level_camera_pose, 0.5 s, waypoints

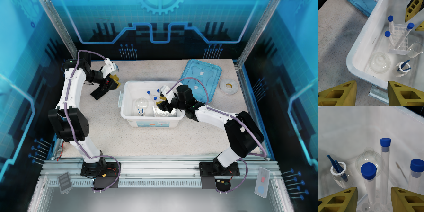R 1 806 494, -77 47 43, 49 0 87, 33. L -213 704 543, 71 66 25, 36 -4 -93, 30. Camera 959, 0 87 50, 100 0 0
R500702374423547543549500587033 L447676386571566525536496407030

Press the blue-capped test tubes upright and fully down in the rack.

R503686368422551537545504589033 L456674387561570538569477432030
